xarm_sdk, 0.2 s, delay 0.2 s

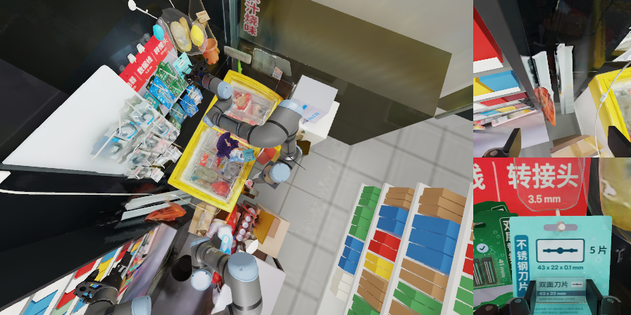R 807 -493 574, 97 1 -24, 1 -100 0, 54. L 375 442 594, 46 -3 -89, -1 -100 3, 87. Camera 172 -158 1378, 11 -13 -99, -79 -62 0
right.set_servo_cartesian([807.4, -493.4, 574.3, -179.6, -76.3, 0.2])
right.set_gripper_position(520)
left.set_servo_cartesian([374.9, 442.5, 593.7, 178.2, -27.5, 0.4])
left.set_gripper_position(845)

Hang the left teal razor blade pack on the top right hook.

right.set_servo_cartesian([813.1, -493.3, 574.1, -179.9, -76.4, 0.5])
right.set_gripper_position(132)
